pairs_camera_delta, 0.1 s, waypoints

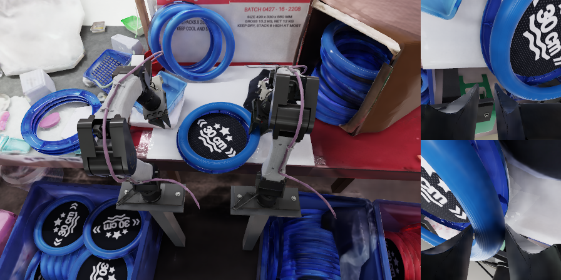R 163 -30 967, -36 51 78, 93 24 28, 37. L -153 -56 912, 27 32 91, 95 -24 -20, 18. Camera 872, -4 -53 -84

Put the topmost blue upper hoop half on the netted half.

R: position x=-7 y=-6 z=+8 rotation rx=-0.1 ry=-3.5 rz=-0.2 grip=-36 | L: position x=+8 y=+5 z=+0 rotation rx=+0.3 ry=+1.4 rz=-0.8 grip=+1
